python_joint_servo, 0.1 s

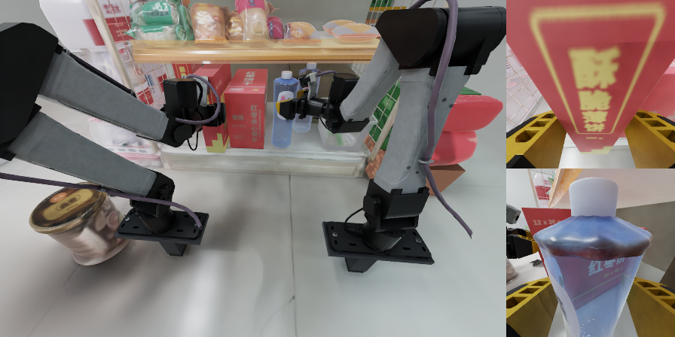R joints 10 106 39 64 -49 -2, 398 -50 173, 50 86 -2, 86 -50 -1, 76. L joints -17 63 14 36 -16 -4, 333 197 168, 98 -1 -21, -1 -100 0, 65. Camera -233 -7 422, 74 9 -66, 10 -100 -2
right.servo_j([0.176, 1.853, 0.685, 1.123, -0.863, -0.035])
right.gripper.move(0.076)
left.servo_j([-0.295, 1.093, 0.245, 0.626, -0.271, -0.070])
left.gripper.move(0.065)

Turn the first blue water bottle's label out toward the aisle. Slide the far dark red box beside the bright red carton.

right.servo_j([0.184, 1.855, 0.695, 1.139, -0.908, -0.027])
right.gripper.move(0.064)
left.servo_j([-0.300, 1.115, 0.238, 0.649, -0.253, -0.069])
left.gripper.move(0.058)
